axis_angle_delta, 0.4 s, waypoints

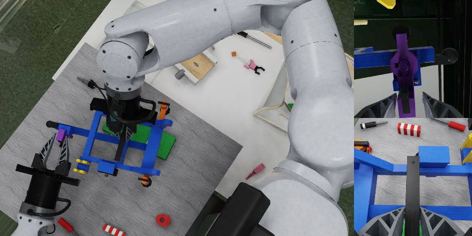R 324 -57 300, -18 47 -86, 94 35 -1, 12. L 447 26 289, 34 -94 2, 94 34 6, 24. Camera 124 22 1240, 13 -19 -97, -83 -56 0

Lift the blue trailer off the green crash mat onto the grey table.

right position: 0.1 0.0 0.0; rotation: 0.09 -0.83 -0.55 0.2; gripper: 0.0
left position: -1.4 3.4 -0.3; rotation: 0.74 0.56 -0.38 0.5; gripper: 2.5
